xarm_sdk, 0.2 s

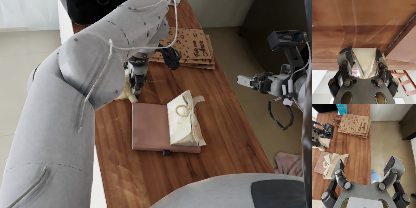R 457 -241 167, 79 13 -60, 16 -99 -1, 121. L 543 53 11, 0 0 -100, -99 -14 0, 66. Camera -1 194 704, 55 -23 -80, -14 -97 19
right.set_servo_cartesian([456.9, -241.0, 166.7, -179.1, -53.2, 8.4])
right.set_gripper_position(850)
left.set_servo_cartesian([542.8, 53.0, 10.9, -179.9, 0.1, -81.8])
left.set_gripper_position(467)

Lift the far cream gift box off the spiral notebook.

left.set_servo_cartesian([543.2, 52.7, 11.0, -179.9, 0.1, -81.8])
left.set_gripper_position(421)
